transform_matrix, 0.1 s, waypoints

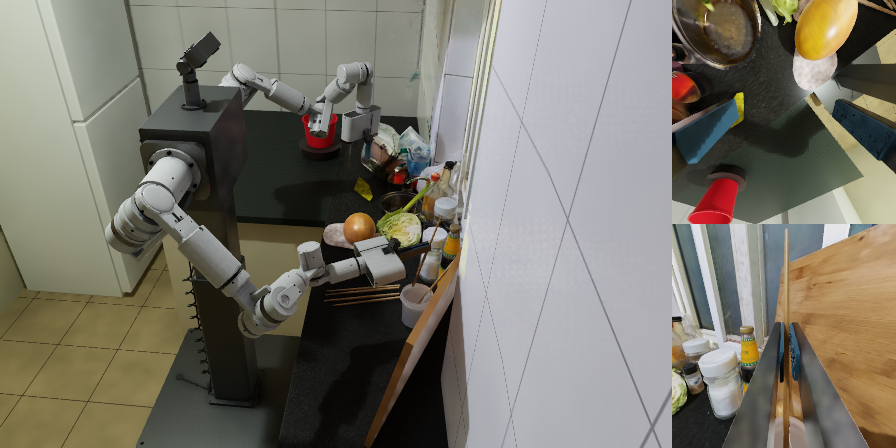R 632 -96 269, 91 40 10, 40 -92 0, 5. L 410 421 260, -7 -2 -100, -64 -77 6, 94. Camera 514 -1314 1165, -9 82 -56, 99 10 0
right matrix: -0.091 0.401 0.911 0.632 -0.045 -0.916 0.399 -0.096 0.995 -0.004 0.102 0.269; gripper: 0.005
left matrix: 0.766 -0.639 -0.067 0.410 -0.641 -0.767 -0.020 0.421 -0.039 0.058 -0.998 0.260; gripper: 0.094

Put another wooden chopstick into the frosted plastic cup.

right matrix: -0.083 0.407 0.910 0.633 -0.042 -0.913 0.405 -0.095 0.996 -0.005 0.093 0.254; gripper: 0.000
left matrix: 0.766 -0.639 -0.067 0.412 -0.641 -0.767 -0.020 0.419 -0.038 0.058 -0.998 0.260
